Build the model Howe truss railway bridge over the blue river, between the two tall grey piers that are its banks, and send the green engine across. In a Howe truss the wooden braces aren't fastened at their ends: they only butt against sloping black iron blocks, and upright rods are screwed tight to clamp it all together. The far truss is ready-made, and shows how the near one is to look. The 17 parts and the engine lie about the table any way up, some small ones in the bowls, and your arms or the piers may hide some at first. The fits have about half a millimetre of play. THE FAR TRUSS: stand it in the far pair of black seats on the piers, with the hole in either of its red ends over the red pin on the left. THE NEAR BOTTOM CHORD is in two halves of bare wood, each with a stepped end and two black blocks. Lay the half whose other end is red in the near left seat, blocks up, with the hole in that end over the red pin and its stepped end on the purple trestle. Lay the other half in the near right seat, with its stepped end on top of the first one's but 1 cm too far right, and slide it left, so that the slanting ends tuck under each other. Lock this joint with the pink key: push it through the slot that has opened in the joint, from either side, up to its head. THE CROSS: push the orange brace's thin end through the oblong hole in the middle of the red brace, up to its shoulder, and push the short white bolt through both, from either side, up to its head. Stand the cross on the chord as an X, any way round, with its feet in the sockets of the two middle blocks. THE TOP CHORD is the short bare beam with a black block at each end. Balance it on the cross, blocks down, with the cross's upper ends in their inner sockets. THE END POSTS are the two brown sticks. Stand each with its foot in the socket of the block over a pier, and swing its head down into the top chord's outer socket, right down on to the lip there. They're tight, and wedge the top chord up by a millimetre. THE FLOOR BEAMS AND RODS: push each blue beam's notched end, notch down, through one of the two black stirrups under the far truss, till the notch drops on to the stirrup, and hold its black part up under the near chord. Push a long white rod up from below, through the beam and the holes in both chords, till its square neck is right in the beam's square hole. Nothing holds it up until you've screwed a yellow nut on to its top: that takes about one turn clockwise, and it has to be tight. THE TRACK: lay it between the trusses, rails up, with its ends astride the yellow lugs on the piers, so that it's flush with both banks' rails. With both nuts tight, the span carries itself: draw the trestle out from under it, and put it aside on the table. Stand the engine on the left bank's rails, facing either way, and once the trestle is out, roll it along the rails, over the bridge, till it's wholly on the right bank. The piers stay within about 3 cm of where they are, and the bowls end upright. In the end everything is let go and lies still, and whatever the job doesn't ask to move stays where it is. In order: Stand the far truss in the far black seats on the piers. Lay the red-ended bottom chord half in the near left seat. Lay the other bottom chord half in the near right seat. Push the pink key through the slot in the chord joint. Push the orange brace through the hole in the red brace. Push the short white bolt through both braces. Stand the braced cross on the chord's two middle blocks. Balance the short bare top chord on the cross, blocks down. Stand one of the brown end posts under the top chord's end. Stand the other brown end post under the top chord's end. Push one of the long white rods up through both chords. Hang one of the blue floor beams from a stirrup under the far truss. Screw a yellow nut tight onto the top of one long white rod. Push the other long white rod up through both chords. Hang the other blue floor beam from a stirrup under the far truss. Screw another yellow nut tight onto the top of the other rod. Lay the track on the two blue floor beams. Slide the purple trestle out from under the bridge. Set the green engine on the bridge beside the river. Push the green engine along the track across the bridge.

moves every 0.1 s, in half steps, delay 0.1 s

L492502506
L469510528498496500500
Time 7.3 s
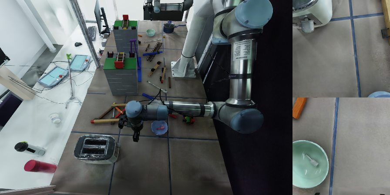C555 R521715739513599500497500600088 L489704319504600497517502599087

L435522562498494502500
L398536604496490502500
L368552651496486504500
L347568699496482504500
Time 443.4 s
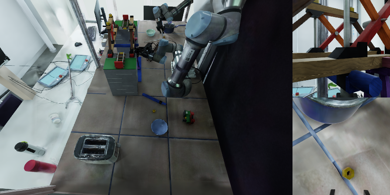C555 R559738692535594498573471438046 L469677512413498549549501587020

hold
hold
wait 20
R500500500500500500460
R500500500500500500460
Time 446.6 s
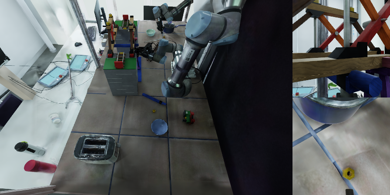C555 R559738692535593498573471438000 L469677512413498549549501587020

hold
R502502500500496500540
R502502500498494502540
R504502500498490504540
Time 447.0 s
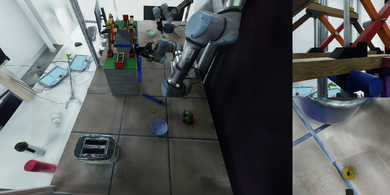C555 R559738692535593498573471439000 L469677512413498549549501587020

R504504502498488504540
R504504502498486504537
R504504502498486504521
R504502502498486504507
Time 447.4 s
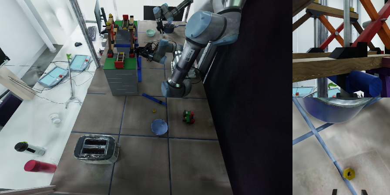C555 R560738692534594498576471442040 L469677512413498549549501587020

R504502502498486506506
R504502502498486506500
R506502504496486506500
R506504504496486504500
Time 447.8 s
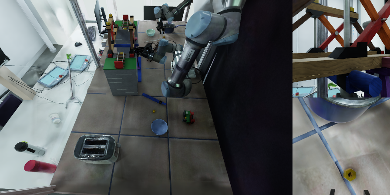C555 R560738692532595500581473448046 L469677512413498549549501587020

R506504504496486504500
R504504504498486504500
R504504504498486504500
R504504504498486504500
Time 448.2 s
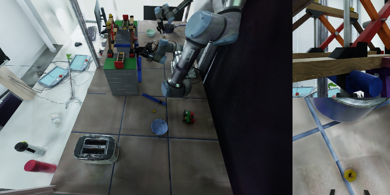C555 R561739693530595500584474453046 L469677512413498549549501587020

R504504504498486506500
R504502502498486506500
R506502502498486506500
R506502502498486506500
